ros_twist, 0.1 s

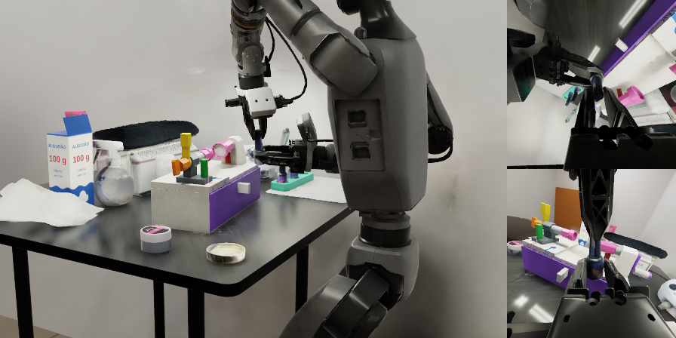R 244 -55 119, 89 45 5, 43 -87 26, 25. L 244 -41 162, 3 -30 -95, 76 63 -17, 13. Camera -322 1008 340, 47 -86 -21, -88 -48 1

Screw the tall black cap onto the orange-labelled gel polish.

right_twist: {linear: {x: -0.009, y: 0.016, z: -0.005}, angular: {x: 0.01, y: 0.03, z: 0.10}}
right_gripper: {position: 0.000}
left_twist: {linear: {x: 0.005, y: 0.001, z: 0.005}, angular: {x: -0.06, y: 0.26, z: 0.90}}
left_gripper: {position: 0.000}
